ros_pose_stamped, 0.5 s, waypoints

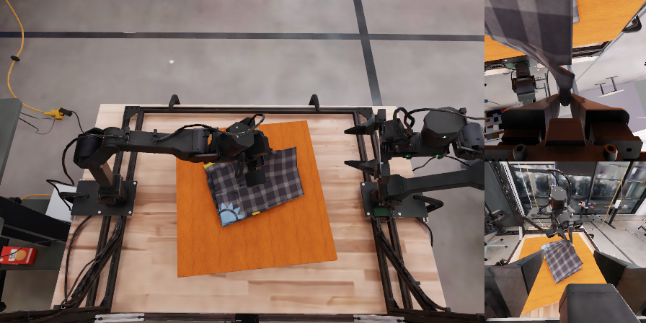R 25 -240 374, 12 94 -33, 99 -13 0, 80. L 70 -56 247, 27 -78 -57, 96 17 21, 12. Camera -307 19 1024, 41 0 -91, 1 -100 0
right_pose: {position: {x: 0.0246, y: -0.2397, z: 0.3742}, orientation: {x: -0.611, y: -0.538, z: -0.436, w: 0.383}}
right_gripper: {position: 0.0798}
left_pose: {position: {x: 0.0695, y: -0.0558, z: 0.2468}, orientation: {x: 0.605, y: 0.648, z: -0.217, w: 0.409}}
left_gripper: {position: 0.0117}

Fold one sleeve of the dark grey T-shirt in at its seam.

right_pose: {position: {x: 0.0247, y: -0.2396, z: 0.3745}, orientation: {x: -0.611, y: -0.538, z: -0.436, w: 0.383}}
left_pose: {position: {x: 0.0000, y: -0.0620, z: 0.2893}, orientation: {x: 0.552, y: 0.686, z: -0.134, w: 0.456}}
left_gripper: {position: 0.0000}
